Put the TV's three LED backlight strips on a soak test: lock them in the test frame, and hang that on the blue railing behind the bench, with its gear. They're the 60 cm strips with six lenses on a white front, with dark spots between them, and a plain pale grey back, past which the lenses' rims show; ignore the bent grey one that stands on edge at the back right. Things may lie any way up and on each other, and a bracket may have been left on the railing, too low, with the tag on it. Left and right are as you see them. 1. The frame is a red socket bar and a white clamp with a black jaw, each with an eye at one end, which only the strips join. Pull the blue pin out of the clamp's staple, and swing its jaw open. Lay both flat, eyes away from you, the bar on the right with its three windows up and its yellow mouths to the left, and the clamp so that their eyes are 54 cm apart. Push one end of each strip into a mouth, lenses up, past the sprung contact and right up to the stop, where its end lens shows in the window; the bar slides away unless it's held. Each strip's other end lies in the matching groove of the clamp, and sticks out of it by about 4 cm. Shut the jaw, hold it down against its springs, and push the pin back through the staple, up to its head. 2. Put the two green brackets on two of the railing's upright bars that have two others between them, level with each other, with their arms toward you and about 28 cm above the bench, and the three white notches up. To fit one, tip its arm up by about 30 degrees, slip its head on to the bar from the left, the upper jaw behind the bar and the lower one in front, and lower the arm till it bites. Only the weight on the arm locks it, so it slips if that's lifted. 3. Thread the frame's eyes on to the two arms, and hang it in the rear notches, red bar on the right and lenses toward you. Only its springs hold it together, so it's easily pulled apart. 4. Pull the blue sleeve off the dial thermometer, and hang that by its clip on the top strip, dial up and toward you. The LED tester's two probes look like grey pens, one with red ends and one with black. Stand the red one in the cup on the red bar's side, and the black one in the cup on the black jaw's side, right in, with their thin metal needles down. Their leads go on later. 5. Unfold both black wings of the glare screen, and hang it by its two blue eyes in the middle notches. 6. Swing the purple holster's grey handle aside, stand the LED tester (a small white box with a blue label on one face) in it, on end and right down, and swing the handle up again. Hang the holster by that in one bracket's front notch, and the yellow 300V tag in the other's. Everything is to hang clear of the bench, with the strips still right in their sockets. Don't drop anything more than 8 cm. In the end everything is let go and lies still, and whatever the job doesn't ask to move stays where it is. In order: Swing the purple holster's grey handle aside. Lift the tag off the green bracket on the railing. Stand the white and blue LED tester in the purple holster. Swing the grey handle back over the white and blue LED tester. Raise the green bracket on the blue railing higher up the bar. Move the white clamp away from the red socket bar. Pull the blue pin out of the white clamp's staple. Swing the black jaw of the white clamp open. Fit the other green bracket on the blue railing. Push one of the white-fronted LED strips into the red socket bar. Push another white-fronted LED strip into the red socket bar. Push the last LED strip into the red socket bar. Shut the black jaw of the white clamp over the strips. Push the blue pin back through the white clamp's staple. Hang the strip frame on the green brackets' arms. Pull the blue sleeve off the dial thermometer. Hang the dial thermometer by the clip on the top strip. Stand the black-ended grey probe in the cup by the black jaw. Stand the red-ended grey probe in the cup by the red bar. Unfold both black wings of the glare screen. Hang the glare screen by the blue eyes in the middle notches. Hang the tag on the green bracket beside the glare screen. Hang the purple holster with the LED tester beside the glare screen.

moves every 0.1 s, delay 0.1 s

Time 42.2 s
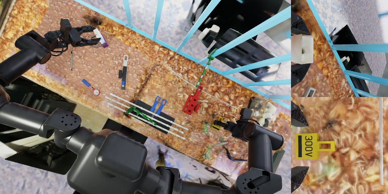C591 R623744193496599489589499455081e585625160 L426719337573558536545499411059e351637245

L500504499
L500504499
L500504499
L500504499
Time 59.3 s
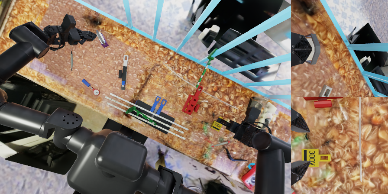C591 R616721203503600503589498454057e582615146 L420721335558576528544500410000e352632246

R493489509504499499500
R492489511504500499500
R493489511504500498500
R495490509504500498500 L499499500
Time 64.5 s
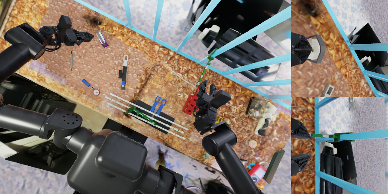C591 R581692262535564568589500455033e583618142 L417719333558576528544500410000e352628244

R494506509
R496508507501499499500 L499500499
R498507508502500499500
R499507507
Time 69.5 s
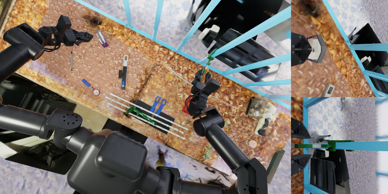C591 R581704279537557573589500455033e584622164 L416718333558576528544500410000e352628243

R501502502
hold
hold
hold
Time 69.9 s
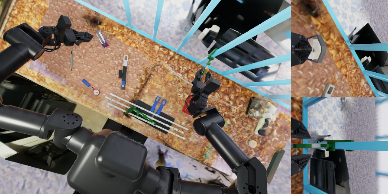C591 R581705280537557573589500455033e584622164 L416718333558576528544500410000e352628243

hold
R500500500500499500467
R500500500500499500467
R501500499500500500477
R501500499500500500494
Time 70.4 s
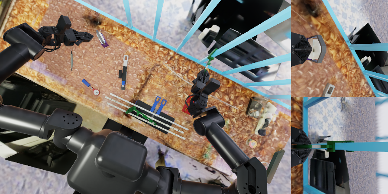C591 R581705280536557574590500456008e584623164 L416718333558576528544500410000e352628243

R501500499500500500494
R501500499500500500494
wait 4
R500499499 L503496497502503502500
R500498499498500500494 L506491495504506505500
R500497499497500501494 L509487494504508505500
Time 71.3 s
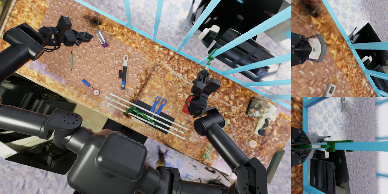C591 R581705280536557574590500456008e584622164 L416718332557577528541502409000e352627243

R500497500 L508489495504507505500
R500497500498500501494 L509494493504508506500
R500497499497501502494 L511497491505511508500
R500497500 L510499492504509507500
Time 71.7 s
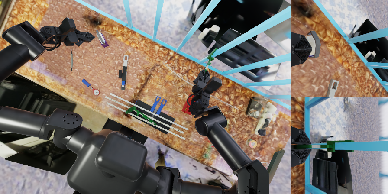C591 R581704279535561571590501455008e583620163 L420714329553580527527513405000e352624242

R500497500497500501494 L511500492504509506514
R500497500497500501494 L512501491504512507514
R500496500498500501494 L511501492503510506512
R500496500498500501494 L511502492504509506532
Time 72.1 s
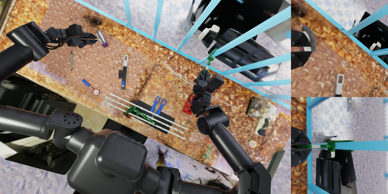C591 R581703279534564569589501455008e583619163 L424713327550583524514520403010e353624243

R500495500497500501494 L512503491504511507529
R500496501 L511503492503510506521
R500496501497500501494 L511504492503510506511
R500496501497500501494 L512505490503512507506
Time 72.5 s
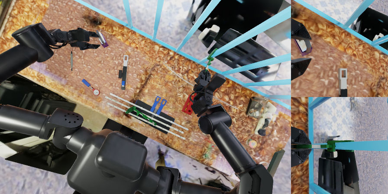C591 R581702279533568566589501455008e582617164 L428714324544587523496527404041e354624245

R500495501498500501494 L511504491502511506500
R500495501498500501494 L511504491503510506500
R500495501497500501494 L512505491503512506500
R500495501 L512504491502511505500
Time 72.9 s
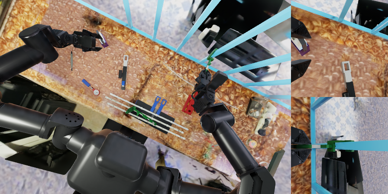C591 R581701279531570564589501455008e581615164 L431715322540589520480530407044e355625246

R500493502498499501494 L511505492502510505500
R500491501 L512506490502512506500
R500491502499500500494 L511505491502511505500
R500489502 L512505491502511505500
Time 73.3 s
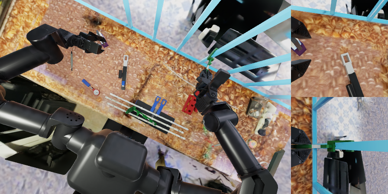C591 R581699279530573562590501456008e580613164 L435717319536592518463531412044e356627249

R500485502 L513506490502512506500
R500485502 L512506491501511505500
R501485502 L511507491501511505500
R501485501 L512507491501512505500
